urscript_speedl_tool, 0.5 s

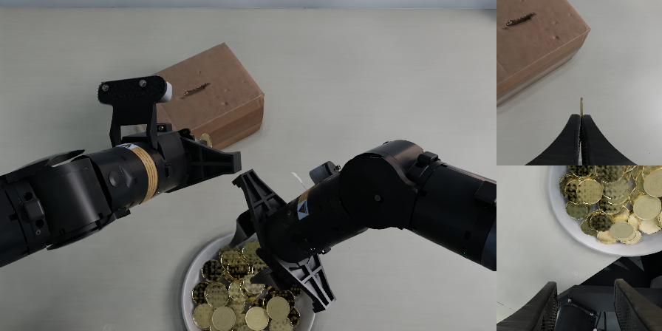R 4 499 138, -49 87 -5, 53 26 -81, 41. L -62 451 259, 36 71 60, 93 -31 -19, 0. Camera 663, 0 88 47, 100 0 0

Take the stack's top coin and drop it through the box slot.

speedl(in_tool([0.035, 0.082, 0.075, -0.45, 0.49, -0.23]), a=5) # right
rq_move(151) # right
speedl(in_tool([0.066, -0.080, 0.066, 0.21, -0.36, 0.53]), a=5) # left
rq_move(255) # left
